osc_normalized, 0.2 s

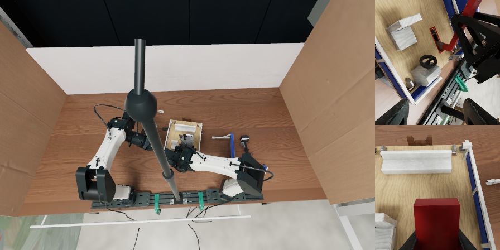R 231 -59 175, 79 -18 -59, -21 -98 2, 28. L 213 90 214, -9 -77 -63, -49 -52 70, 50. Camera -149 -35 1010, 51 -3 -86, -5 -100 0

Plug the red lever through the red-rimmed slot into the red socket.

[-0.006, 0.026, 0.021, 0.025, 0.010, -0.006, 1.00, 0.000, 0.000, 0.000, 0.000, 0.000, 0.000, -0.05]
